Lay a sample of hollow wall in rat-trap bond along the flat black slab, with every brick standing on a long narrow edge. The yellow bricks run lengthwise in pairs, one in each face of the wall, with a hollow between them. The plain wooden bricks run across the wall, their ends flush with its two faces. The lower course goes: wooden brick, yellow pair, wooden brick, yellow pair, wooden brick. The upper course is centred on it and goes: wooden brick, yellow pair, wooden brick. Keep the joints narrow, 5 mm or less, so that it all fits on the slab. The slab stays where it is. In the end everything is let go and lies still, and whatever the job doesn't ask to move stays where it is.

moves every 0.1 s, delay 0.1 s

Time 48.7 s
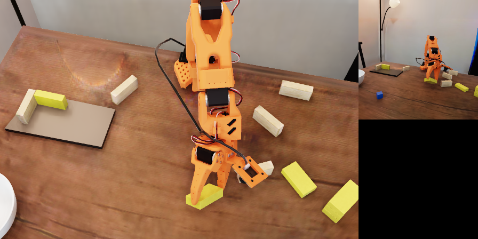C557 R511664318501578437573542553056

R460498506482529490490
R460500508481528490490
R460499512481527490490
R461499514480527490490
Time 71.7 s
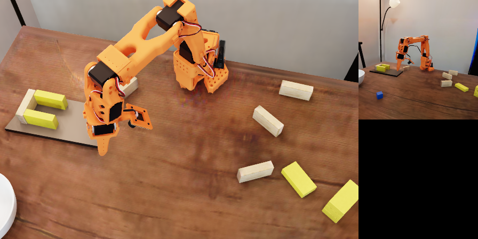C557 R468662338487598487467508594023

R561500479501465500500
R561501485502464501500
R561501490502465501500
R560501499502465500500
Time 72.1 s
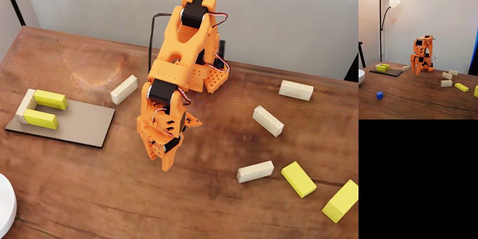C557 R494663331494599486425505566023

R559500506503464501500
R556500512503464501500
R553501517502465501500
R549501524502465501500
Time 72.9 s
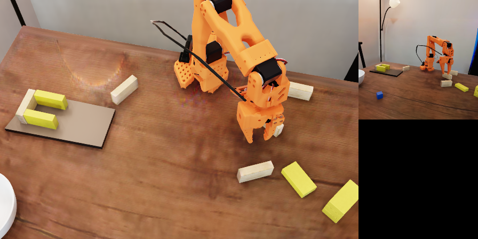C557 R536663346504599490405501470023

R531502539502464502500
R529502539501464502500
R528503539501465503500
R525503539501467503500
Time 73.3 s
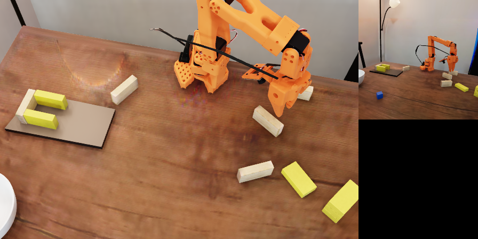C557 R549664362505600494432499426023

R522503539501468503500
R515503532501475503500
R509502525500482502500
R504501514500490501500
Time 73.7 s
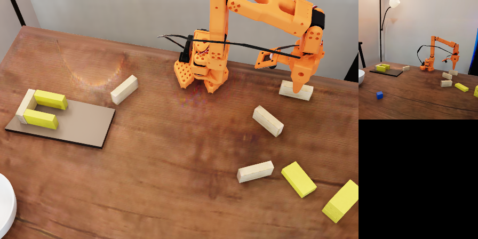C557 R556665376504600497466498406023

R501501505500496501500
R500501502
R500500502
R500500502
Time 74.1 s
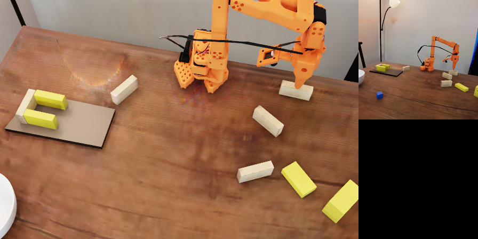C557 R557665378504600497471498404023

R500500502
R500500502
hold
hold
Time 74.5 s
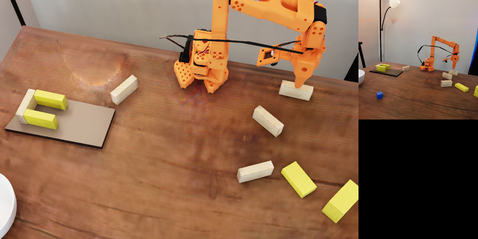C557 R557665378503600497472498404023

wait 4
R501508501500501500500
R502514501500502499500
R501516501
R499515501
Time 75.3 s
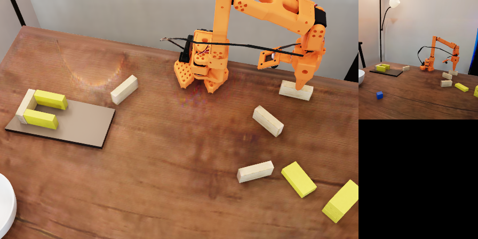C557 R557668379504600497473498404023

R499509500
R499503500
hold
hold
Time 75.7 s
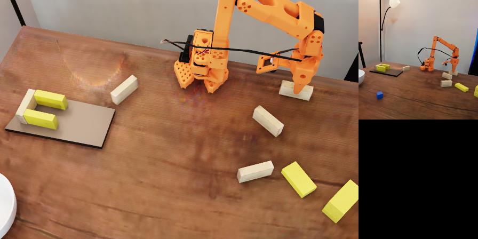C557 R557671379503600497473498404023

hold
R500501500500501500477
R500501500500501500477
R500501500500501500487
R500500500500500500487
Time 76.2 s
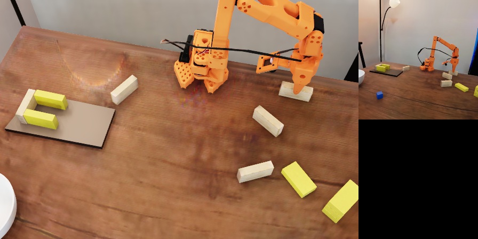C557 R557671379503600497472498404014

R500500500500500500487
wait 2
R500491500
R500482500500499499490
R499476488500503499490
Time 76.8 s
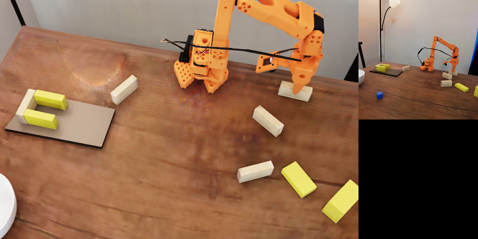C557 R556670379501600497472498404014

R501472475499507497490
R494478458499514498490
R487484446499519499490
R477490443499520500490
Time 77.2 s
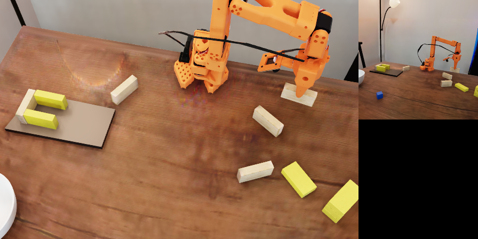C557 R555662368502600497460498409014

R470496443500520500490
R461498448500521501490
R456498453499521500490
R449498460499521500490
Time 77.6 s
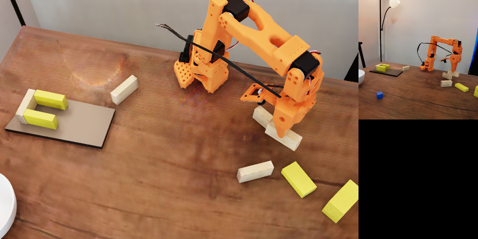C557 R543660345501600495435497424014

R444498465500520500490
R440498474500519501490
R438498481500520500490
R436498489500520500490
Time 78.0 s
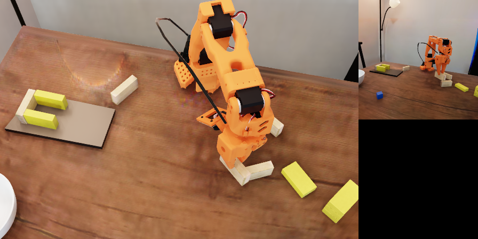C557 R520660331499600494416496446014

R435498496500519500490
R435498505500519500490
R435498511500518501490
R438498520500518500490
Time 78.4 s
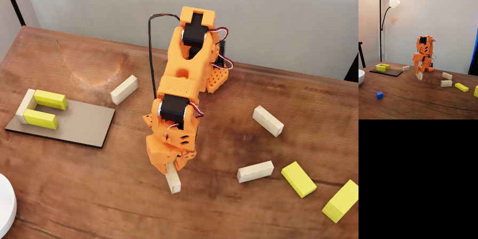C557 R494660329497600495404496471014

R440498526500518501490
R444499533500518500490
R447499538500518500490
R453499544500518500490
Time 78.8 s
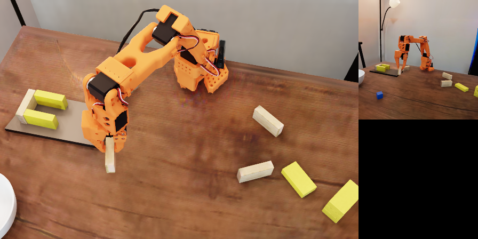C557 R469660339495600496400495496014

R458500548500517500490
R467503545501514500490
R475505540501512500490
R482510527500508500490
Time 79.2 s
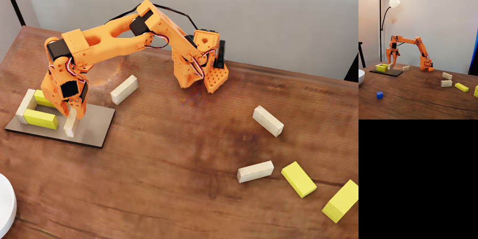C557 R453661356495600498402495518014

R485514517500505500490
R491509509
R495501506
R497497503
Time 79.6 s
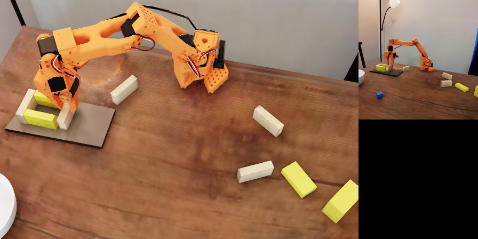C557 R449666362498600500403498524014

R497497503
R497498503
R498498504
R499499503
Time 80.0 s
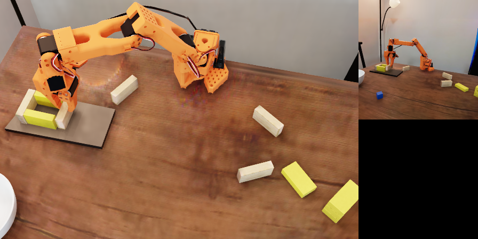C557 R448666362497600500403497524014

hold
hold
hold
R500502501500500499490
R499506501501499498490
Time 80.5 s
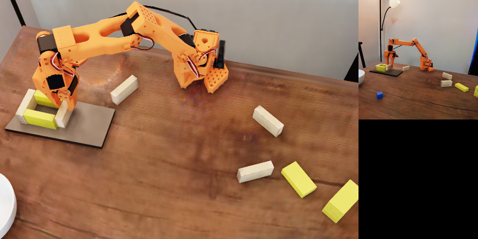C557 R448666362497600500403497524014

R499506502501499497490
R498506501500499499490
R497505500
R498504500
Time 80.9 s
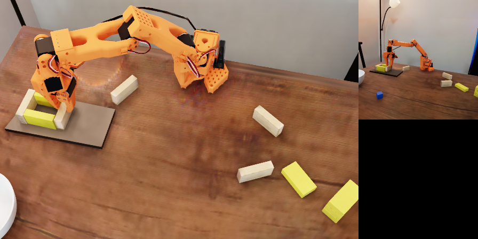C557 R447668363498600500403498523014

R499502500
hold
hold
hold
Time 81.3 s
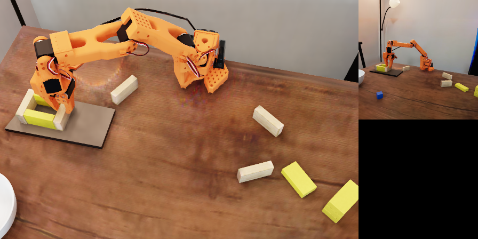C557 R446668362497600500403497523014

R500500500500500500540
R500500500500500500540
R500500500500500500540
R500500500500500500526
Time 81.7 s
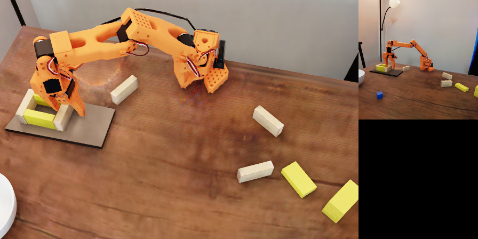C557 R446668362497600500403497523047

R500500500500500500513
R500500500500500500505
R500500501
hold
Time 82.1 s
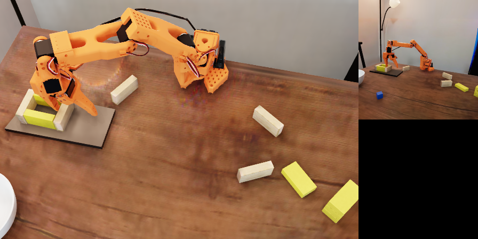C557 R446668362497600500403497523066

hold
R499492501499500502500
R497485501499500504500
R500483489498498506500
R503482477497496508500
R510488462496492507500
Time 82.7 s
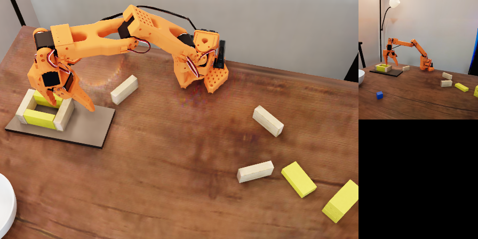C557 R446664362492600498403493522066

R516494449496489506500
R524496444495487505500
R530496441494486505500
R539497443493486504500
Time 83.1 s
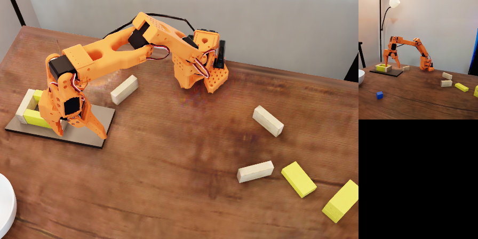C557 R454661342486599491401486507066

R543498447493486503500
R548498453493487502500
R552498455492487501500
R557498462492486500500
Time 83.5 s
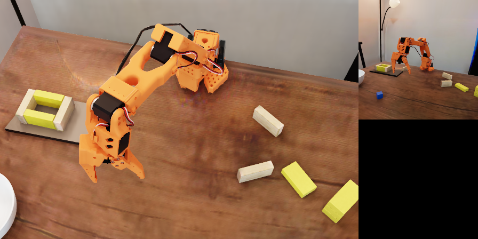C557 R472661321485596478402482491066

R559498466492486500500
R563499473493486498500
R566499477492487497500
R568500485493487496500
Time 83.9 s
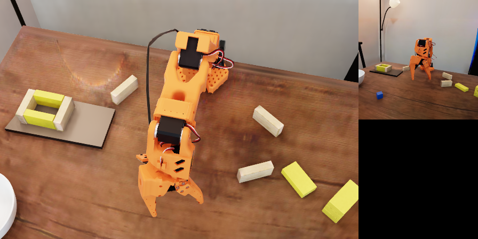C557 R497661309492593465405482474066

R569499490493486496500
R569499497494486495500
R569500502494486494500
R568501509495487493500
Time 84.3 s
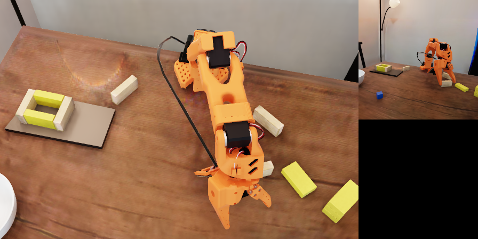C557 R524661306506590456410485458066

R568500515496487493500
R564501520497487493500
R560501523497487493500
R545503521499490495500
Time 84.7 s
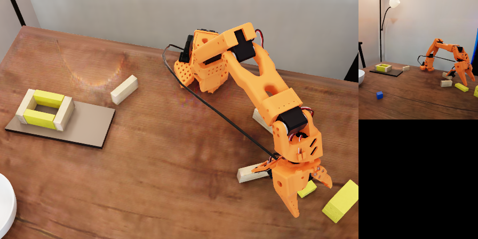C557 R551661312523586454418491443066

R533505519500493496500
R517503511500497498500
R508502506
R504501503
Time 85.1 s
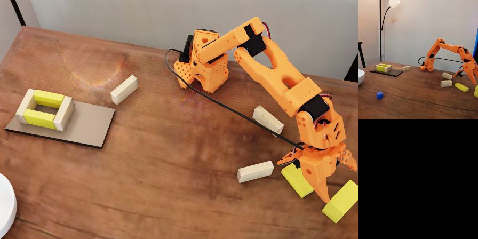C557 R561662317531584455423494437066

R503501503
R503501503
R503501503
R503500502
R502500501
hold
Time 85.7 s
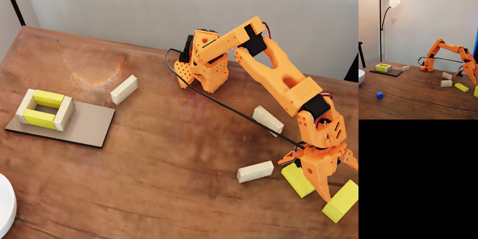C557 R561662318531584455423494436066

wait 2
R503506498500500500500
R506511496
R506512496499499499500
R505510496
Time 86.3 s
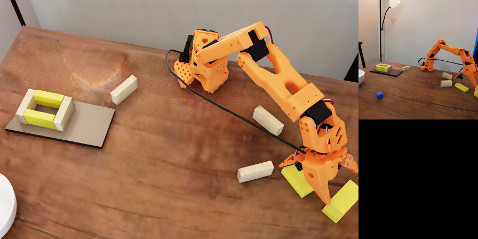C557 R563665318531584456423495436066

R502506497
R501501499
R501498499
R501499499
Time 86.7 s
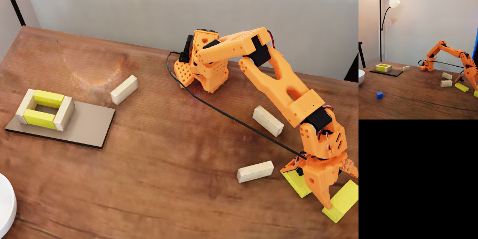C557 R564668317531584456423495436066

R501498499
R501498499
hold
R501499499500500500460
R500500499500500500460
R499501501500500500460
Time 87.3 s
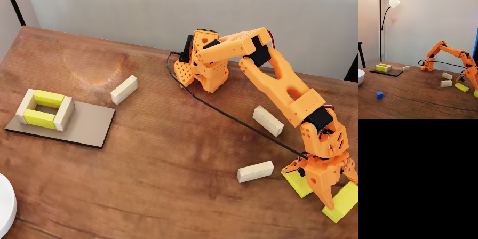C557 R564667316532583455424495436057

R499501501501500500460
R500501500501500500460
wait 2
R498492502
R496485504
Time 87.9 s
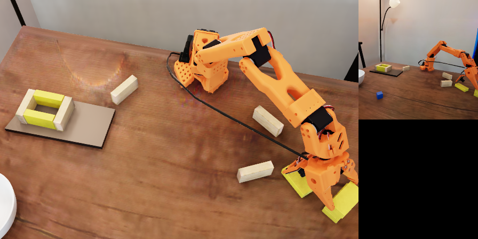C557 R564667316532583455424495436057

R489485498501507498490
R483488492501514495490
R482494493502516494490
R482495491501516493490
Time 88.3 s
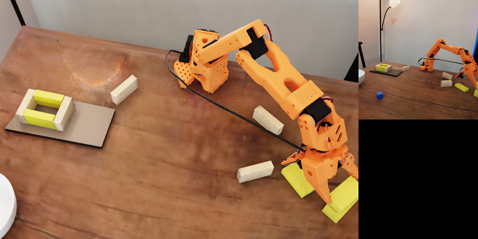C557 R561663317531584455417500444057

R482495491501517492490
R479496491501520491490
R474496490501525488490
R470497490502529486490
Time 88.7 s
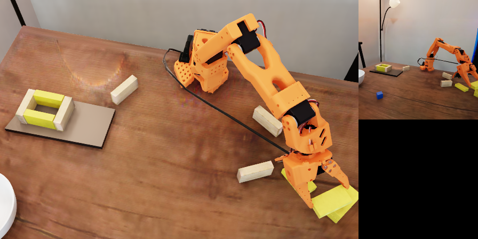C557 R554663314528582451406513468057

R468497491502530485490
R468496492502531484490
R467496493501530484490
R467496494500530484490
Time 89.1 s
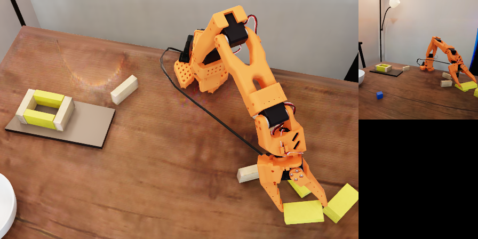C557 R543662311522580444407534512057

R467497497500530484490
R467497498499529484490
R468497499499529483490
R468497500498530483490
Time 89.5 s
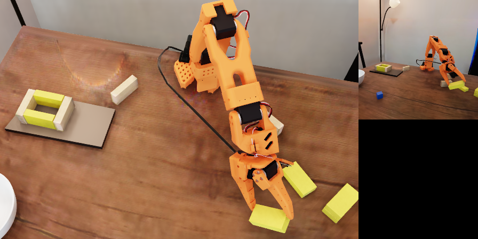C557 R530662310515576437432554549057

R468497501497529483490
R468497503497529483490
R468497505497529482490
R469497505496529482490
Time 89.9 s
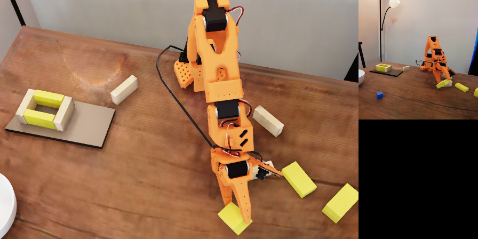C557 R518662311507573432474567570057

R470498507495528482490
R470498509494528482490
R470498510494528482490
R471498510493528482490
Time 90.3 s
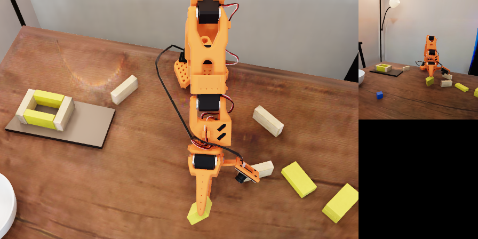C557 R507662313497569428523571567057

R472499512493528482490
R473499514493527482490
R474498514491527482490
R475499515490527482490
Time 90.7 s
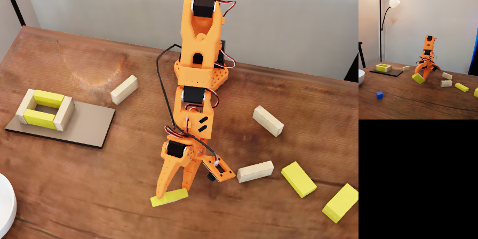C557 R497663318486566426566562543057

R476499516490527482490
R477499517489527482490
R479499517488526483490
R480500518488526483490
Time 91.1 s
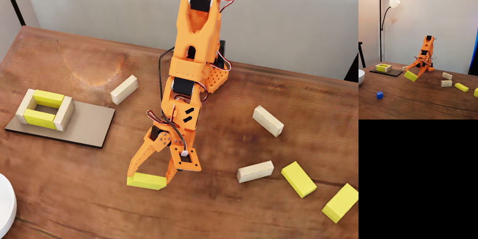C557 R488663324475561425591542504057

R481499518488525484490
R483499518488523485490
R486500514490519488490
R489500511491515492490
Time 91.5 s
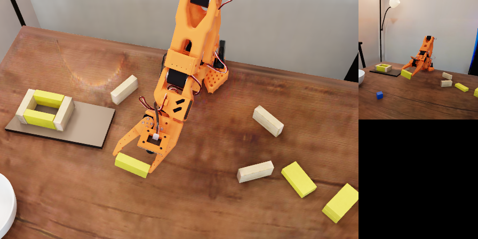C557 R481664331464558427593517468057

R490502510492513493490
R490505511494513492490
R490509506494511493490
R490513502495509495490
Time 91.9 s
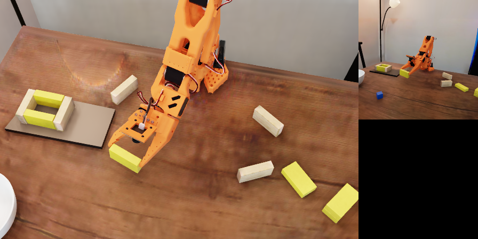C557 R478664334458553427587501451057

R493509502498506497490
R495502501
R495498500
R496499501
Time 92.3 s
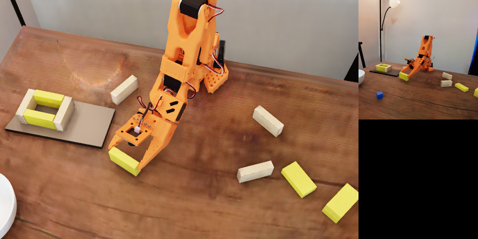C557 R477668335457555428584497446057

R496499501
R496498501
R497499501
hold
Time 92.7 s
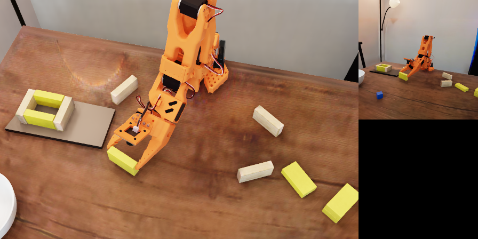C557 R476668335456554429584497445057

hold
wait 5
R500503499500499501490
R500506498
R499507498502499501490
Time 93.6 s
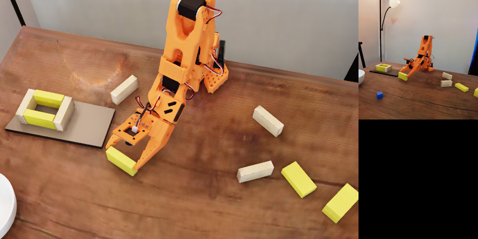C557 R476668335455553428583497445057

R499506498
R500506499
R501504500
hold
